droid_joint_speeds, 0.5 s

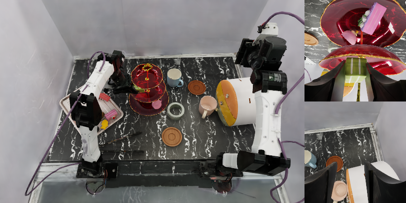R joints -8 76 97 -39 -2 0, 379 -361 408, 94 -13 -32, -14 -99 0, 48. L joints -14 119 113 -82 17 -113, 385 123 155, -4 -28 -96, 99 14 -8, 28. Camera -161 9 965, 50 2 -86, -1 -100 -3

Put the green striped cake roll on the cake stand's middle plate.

[0.00, 0.00, 0.00, 0.00, 0.00, 0.00, 0.49, 0.00, -0.01, -0.01, 0.01, -0.01, 0.00, 0.51]
